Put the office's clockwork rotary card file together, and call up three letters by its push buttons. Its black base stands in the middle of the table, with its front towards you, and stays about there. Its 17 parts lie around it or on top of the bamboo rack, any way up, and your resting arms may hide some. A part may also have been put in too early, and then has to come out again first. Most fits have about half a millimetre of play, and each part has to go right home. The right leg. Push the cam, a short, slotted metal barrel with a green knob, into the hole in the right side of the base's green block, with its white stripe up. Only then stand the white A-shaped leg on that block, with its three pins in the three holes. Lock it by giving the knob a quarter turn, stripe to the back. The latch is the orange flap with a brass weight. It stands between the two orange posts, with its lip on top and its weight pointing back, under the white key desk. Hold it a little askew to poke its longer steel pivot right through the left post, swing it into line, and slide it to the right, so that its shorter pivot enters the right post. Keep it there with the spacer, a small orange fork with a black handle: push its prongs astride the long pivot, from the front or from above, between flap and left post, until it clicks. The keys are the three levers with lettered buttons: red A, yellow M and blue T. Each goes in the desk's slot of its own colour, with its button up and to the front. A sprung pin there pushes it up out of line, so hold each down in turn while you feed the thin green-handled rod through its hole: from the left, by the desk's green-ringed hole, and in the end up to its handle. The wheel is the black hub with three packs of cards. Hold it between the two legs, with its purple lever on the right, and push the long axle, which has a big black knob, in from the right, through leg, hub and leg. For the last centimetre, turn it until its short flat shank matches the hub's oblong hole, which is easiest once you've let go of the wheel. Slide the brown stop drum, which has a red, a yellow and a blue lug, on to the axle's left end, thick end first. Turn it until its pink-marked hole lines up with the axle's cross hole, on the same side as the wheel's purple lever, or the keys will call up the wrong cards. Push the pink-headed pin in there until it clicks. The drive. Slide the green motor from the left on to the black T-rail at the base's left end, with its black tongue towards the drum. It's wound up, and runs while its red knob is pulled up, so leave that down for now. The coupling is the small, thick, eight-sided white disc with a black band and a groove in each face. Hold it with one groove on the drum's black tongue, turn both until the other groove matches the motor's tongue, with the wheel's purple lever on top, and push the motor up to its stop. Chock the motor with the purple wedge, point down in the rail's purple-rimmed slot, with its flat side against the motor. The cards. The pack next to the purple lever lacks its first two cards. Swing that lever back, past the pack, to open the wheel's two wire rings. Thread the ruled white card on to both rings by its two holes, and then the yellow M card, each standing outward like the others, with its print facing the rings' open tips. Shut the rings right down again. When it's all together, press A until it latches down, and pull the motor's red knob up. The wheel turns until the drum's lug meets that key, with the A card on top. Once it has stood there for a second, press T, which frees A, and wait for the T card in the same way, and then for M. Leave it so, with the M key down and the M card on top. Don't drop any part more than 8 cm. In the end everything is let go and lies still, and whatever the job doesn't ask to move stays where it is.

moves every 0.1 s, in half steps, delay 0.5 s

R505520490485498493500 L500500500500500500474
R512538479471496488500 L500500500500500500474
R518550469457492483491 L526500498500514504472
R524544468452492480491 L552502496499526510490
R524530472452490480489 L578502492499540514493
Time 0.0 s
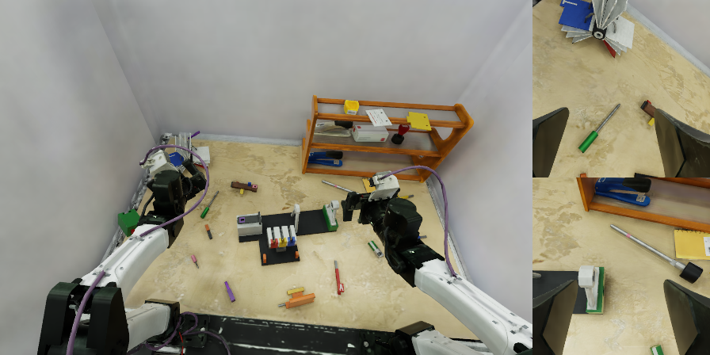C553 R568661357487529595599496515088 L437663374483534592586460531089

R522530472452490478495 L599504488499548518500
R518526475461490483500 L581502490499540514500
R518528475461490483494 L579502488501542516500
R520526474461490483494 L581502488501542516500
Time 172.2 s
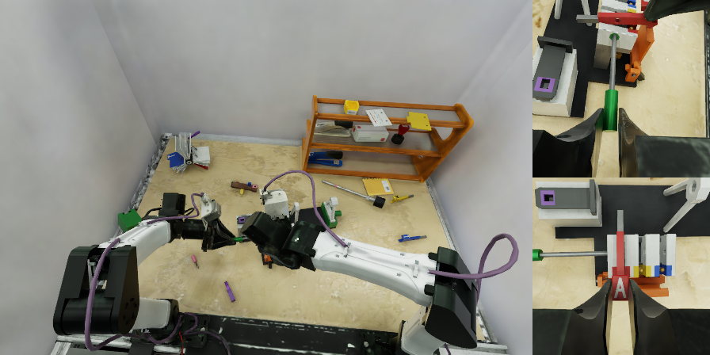C553 R506672332493570571598493516016 L477681333596527512518478404014

R494506498511496507490
R494508496512498505490
R496512498512498505490
R498514494512498505490
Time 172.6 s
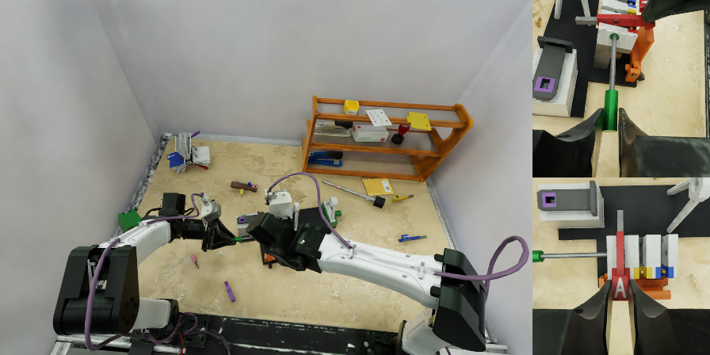C553 R506673332489569571599499516016 L477681333596527512518478404014

R500516494508498503490
R501520492506498502490
R499518492
R501516492
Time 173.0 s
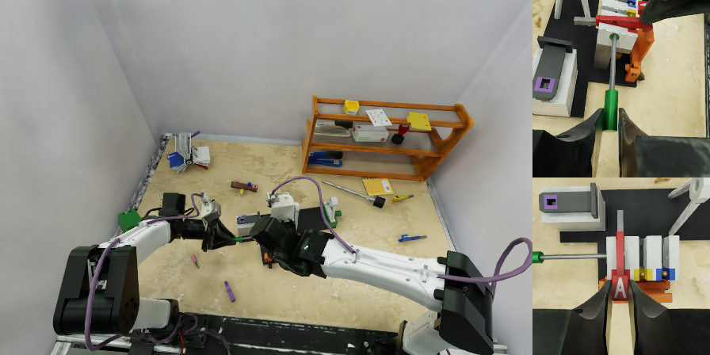C553 R507674332487566574599501517016 L477681333596527512518478404014

R499514492
R501514492
R501512490
R501512490
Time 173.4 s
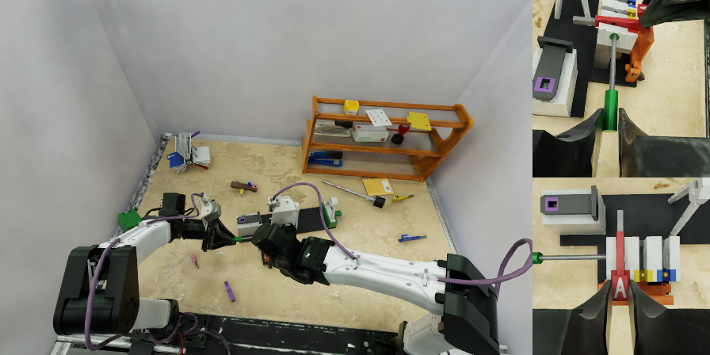C553 R507675332486561578599501517016 L477681333596527512518478404014

R501512492
R501512492
R499510492
R499510492
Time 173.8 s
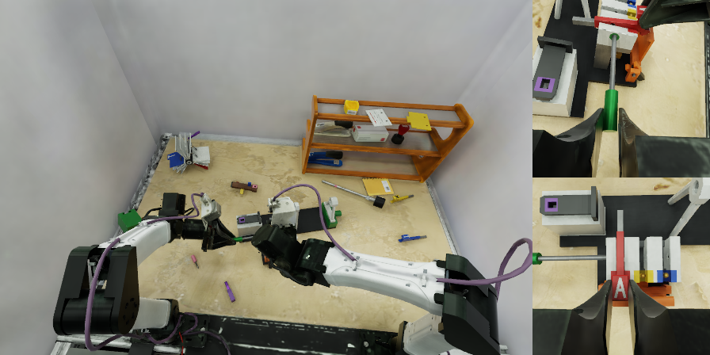C553 R507675332486561578599501517016 L477681333596527512518478404014

R501510492
R501510492
R501508492
R502508494
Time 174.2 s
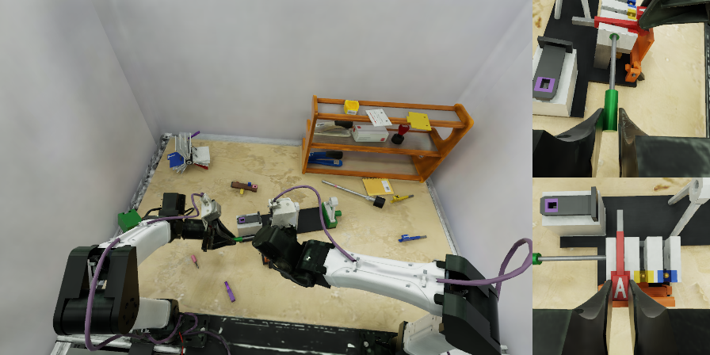C553 R507675332486560579599502517015 L477681333596527512518478404014

R502508494
R502506494
R502508494
R502506494
R502506494
R500506494
R500504494
R500506496
R500504496
R500504496
R500504496
R500504496
R500504496
R500504496
R500502496
R500494504
R499488508
R499490508
R499490508502500502490
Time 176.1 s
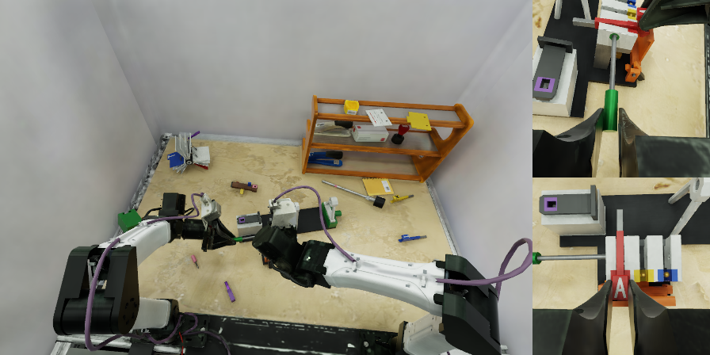C553 R507676331486561578599502517015 L477681333596527512518478404014

R501492508498500500490
R503492510496500500490
R501490514494500500490
R501490514
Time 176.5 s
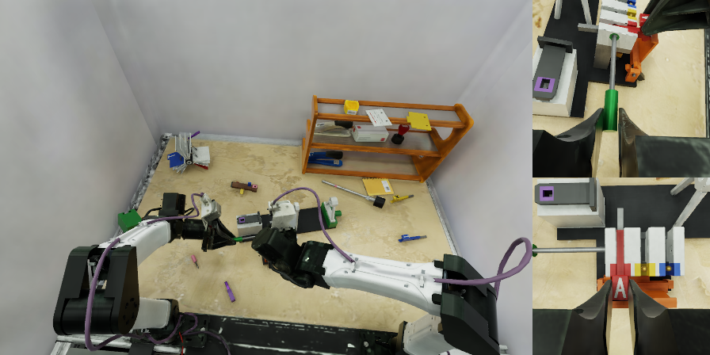C553 R507678330486563577599501517016 L477681333596527512518478404014

R499490512
R499492512
R499492512
R499492512
R501492512
R499492512
R499494508
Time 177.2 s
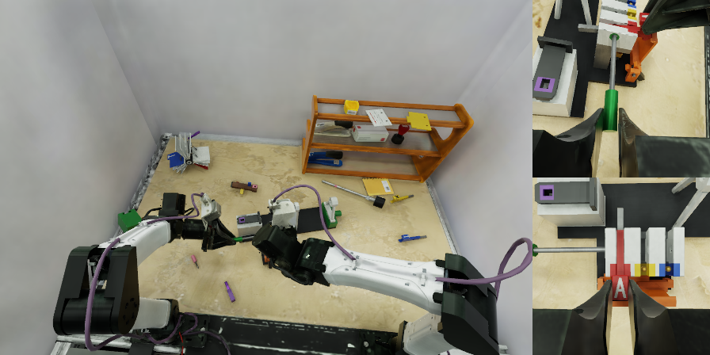C553 R507677330485565575598502518016 L477681333596527512518478404014

R499494508
R499494508
R499494508
R498494506
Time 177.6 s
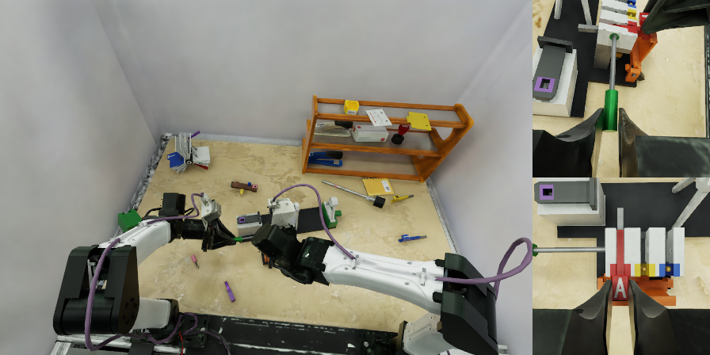C553 R507677330485566574598502518016 L477681333596527512518478404014

R498494506
R498494506
R498496506
R498496504
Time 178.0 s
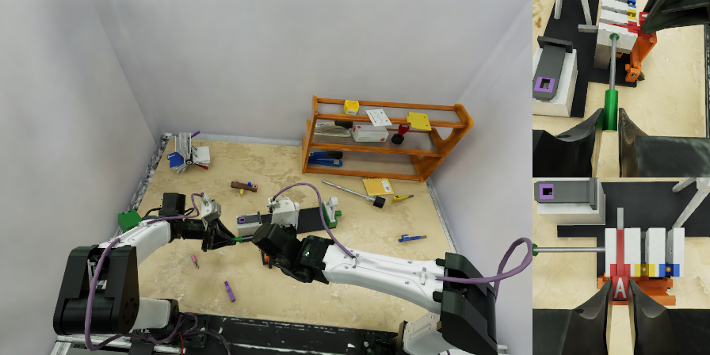C553 R507677330485566574598501518015 L477681333596527512518478404014

R498496504
R498496502
R498496502
R498496502
R498496502
R498496502
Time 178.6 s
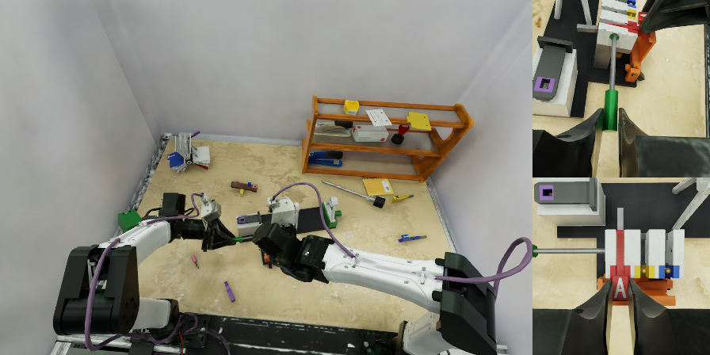C553 R507677331485566574598501518015 L477681333596527512518478404014

R498496502
R498496502
R498496502
hold
L504496502500500498490
L506492506502502496490
L510492505
L515492507
L519492507
L519492507
L518492505
L518492503
L516492503
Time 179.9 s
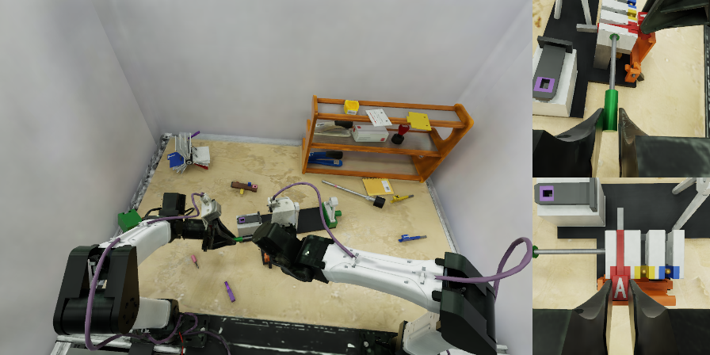C553 R507677331485566574598501518015 L478681333596527512518477404014

L512492501
L510492501
L508490501506504500490
L508490501506504500490
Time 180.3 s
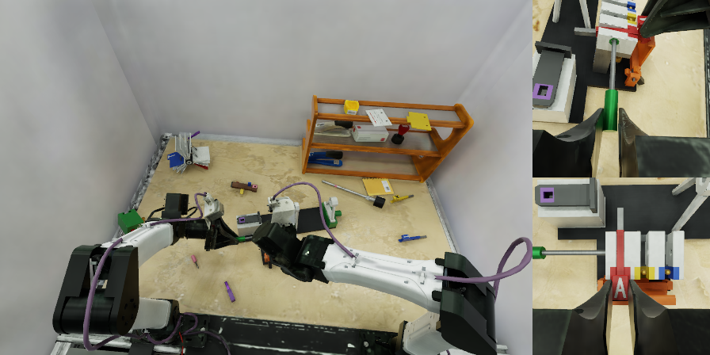C553 R507677331485565574598502518015 L480681333596526511517477404014

L508490501508504499490
L508490501506504500490
L508492501508504499490
L508492501506504500490
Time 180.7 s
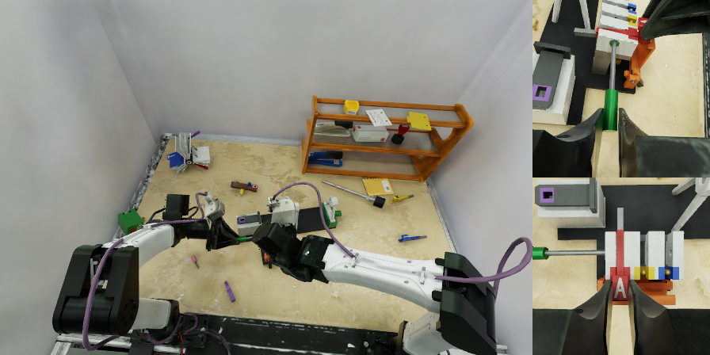C553 R507677331485565574598502518015 L480681333596525512518475405014

L508492501506504500490
L508492501506504500490
L508492501506504500490
L508492501506504500490
L510486503510506497490
L514482503512508497490
L518482503512508497490
L522482504512506497490
L520484500506506496490
L520486496502504494490
L514486495500504494490
L510486495500504494490
L506486494500504494490
L504488494500504494490
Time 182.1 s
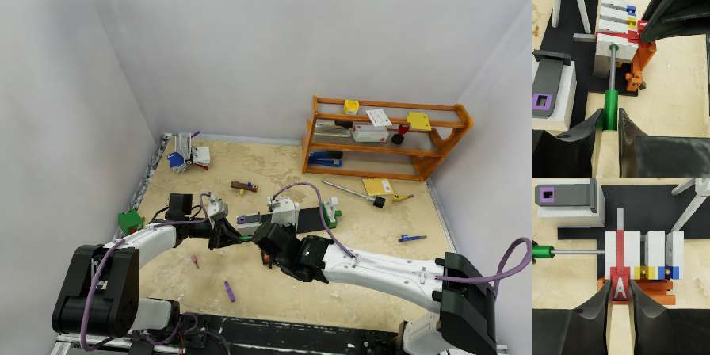C553 R507677331486565574598501518015 L483681334596526511516480403014

L504488494500504494490
L504488494500504494490
L504488494500504494490
L504488494500504494490
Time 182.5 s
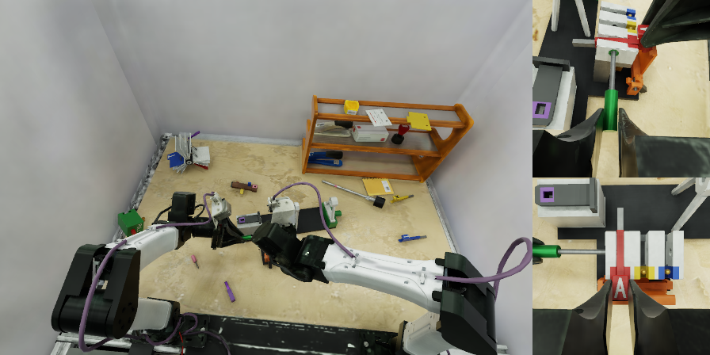C553 R507677331485565574598501518015 L484681334596526511516480403014

L504488494502504494490
L504488494502504494490
L504488494502504494490
L504490494502504496490
L504490494502504496490
L504492496502504496490
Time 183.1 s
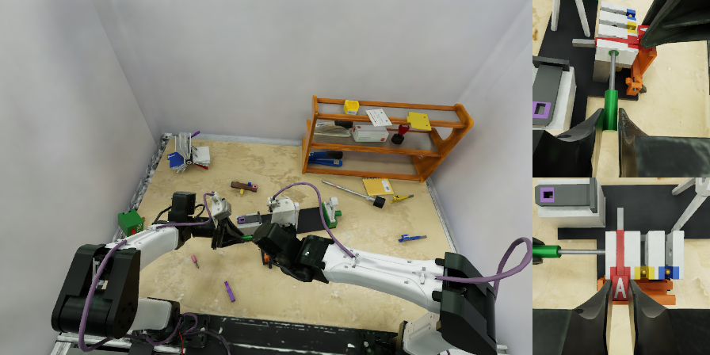C553 R507677331485565574598501518015 L484681334596526511516480403014

L504492496500504496490
L504492496
L502494496
L502494496
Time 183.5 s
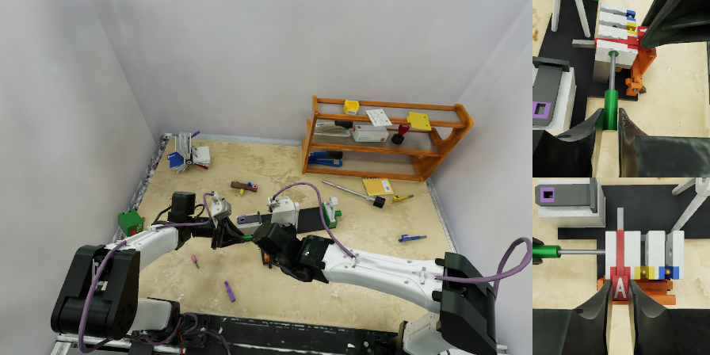C553 R507677331485565574598501518015 L484681334596526511516480403014

L502494496
L502494496
L502494496
L504494496
L504494496
R500500500500500500514 L504494496
R500500500500500500513 L504494496
R500500500500500500511 L502494496
R508504497 L502494496
R512504497 L504494496
R512504497 L504494496
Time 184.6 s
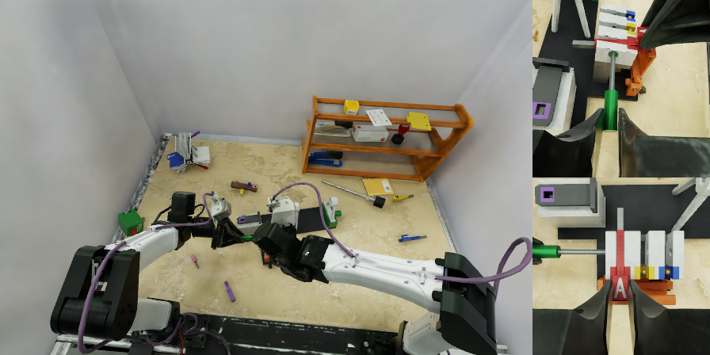C553 R507677331485565574598502518016 L484681334596526511516480403014

R517496483500502494500 L504494496
R524486468497504492500 L502494496
R521472458500504494500 L502494496
R517454455502502500500 L502494496
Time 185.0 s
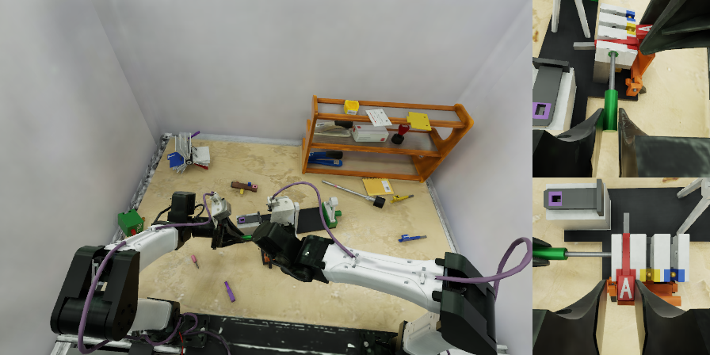C553 R505676331483565574598504519027 L484681334596526511516480403014

R510450469506502504500 L502494496
R509454485506504504500 L502494496
R508466499506506504500 L504494496
R508474501506506502500 L502494496
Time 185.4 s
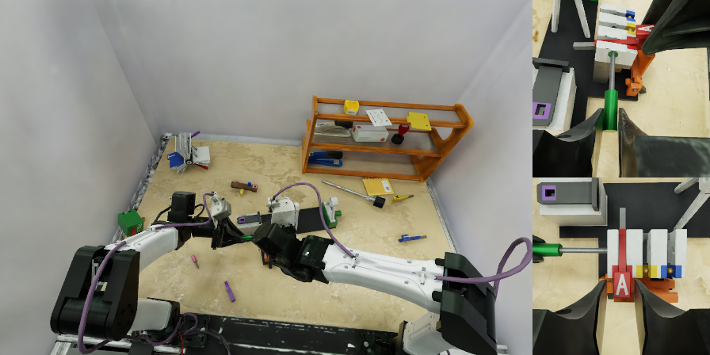C553 R507677330485567573598502518027 L484681334596526511516480403014

R506476502506504502500 L502494496
R506476502506504502500 L504494496
R502476502506504502500 L502494496
R500478502506502504500 L502494496
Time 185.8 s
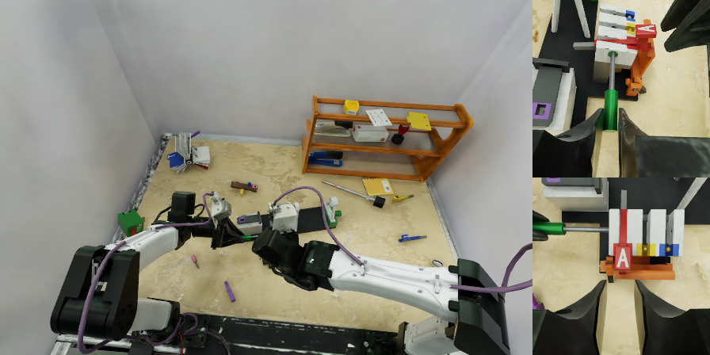C553 R508674325484567572598502520027 L484681334596526511516480403014

R500486500 L504494496
L504494496
R500504500 L502494496
R500508500 L502494496
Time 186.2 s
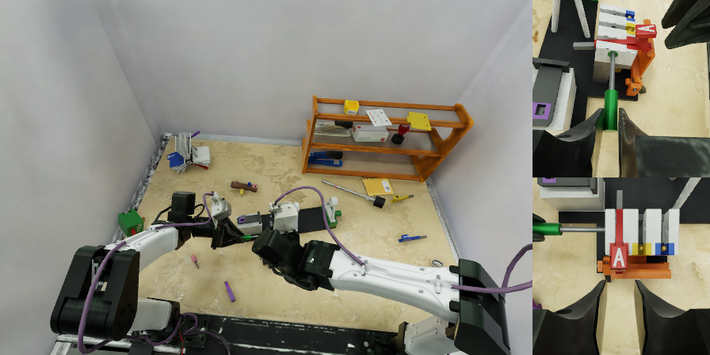C553 R509673325486567573598501518027 L484681334596526511516480403014

R500510498 L504494496
R500510498 L504494496
R500510498 L504494496
R500510498 L502494496
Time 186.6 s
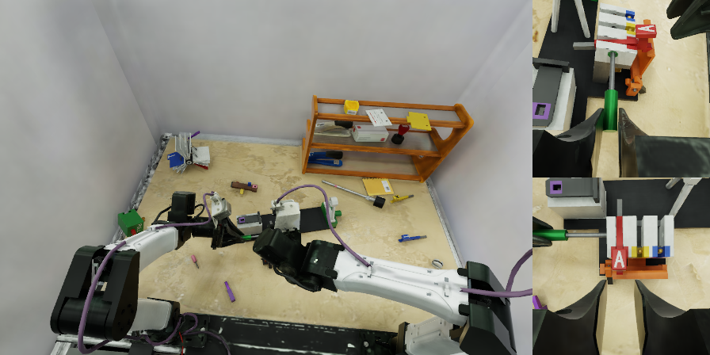C553 R509670325485565575598502517027 L484681334596526511516480403014

R500510498 L502494496
R500510498 L504494496
R502510498 L504494496
R502510498 L502494496
R502508498 L502494496
R500506500 L504494496
R500504500 L504494496
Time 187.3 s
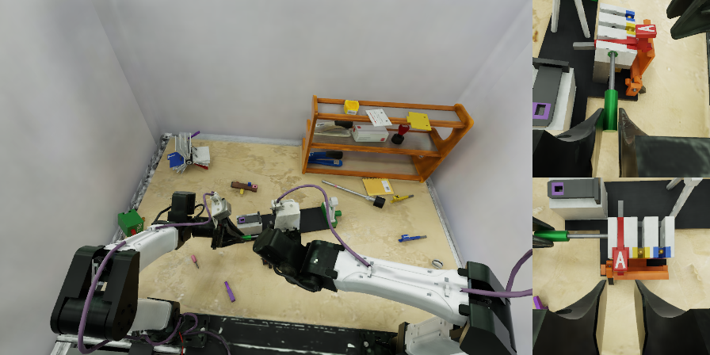C553 R508670325485564575598503517027 L484681334596526511516480403014

R500504500 L504494496
R500504500 L502494496
R500504500 L502494496
R528510498500496500505 L504494496
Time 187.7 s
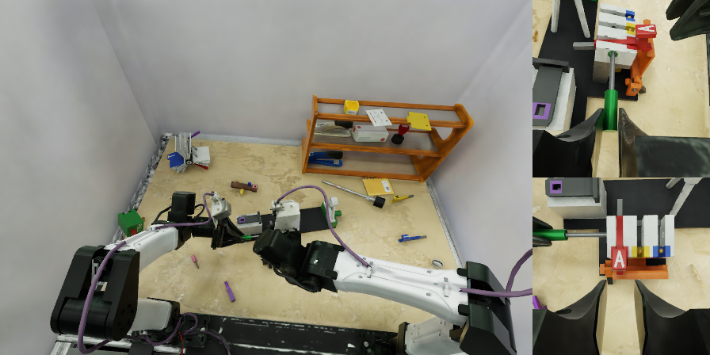C553 R508671325485564575598502517027 L484681334596526511516480403014

R558514496502492502505 L504494496
R582514494504490502500 L502494496
R584492498507488508505 L502494496
R575480504509488513505 L504494496
R572488500509486511500 L504494496
R554496500505488508500 L502494496
R554498498504486506505 L502494496
R556498500505484508505 L504494496
